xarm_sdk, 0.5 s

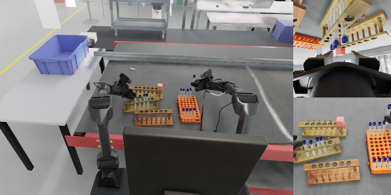R 510 -196 195, 68 66 -32, -70 72 -1, 11. L 450 201 166, 55 -62 -56, 77 64 5, 36. Camera -548 135 927, 78 -2 -63, -2 -100 0
right.set_servo_cartesian([510.2, -195.7, 195.0, -178.2, 71.2, -133.9])
right.set_gripper_position(117)
left.set_servo_cartesian([449.5, 201.1, 165.8, 175.1, 55.5, 125.6])
left.set_gripper_position(372)

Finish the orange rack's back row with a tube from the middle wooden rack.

right.set_servo_cartesian([532.7, -237.9, 147.5, -181.4, 71.4, -137.8])
right.set_gripper_position(0)
left.set_servo_cartesian([444.8, 217.7, 124.3, 179.6, 54.9, 128.6])
left.set_gripper_position(380)
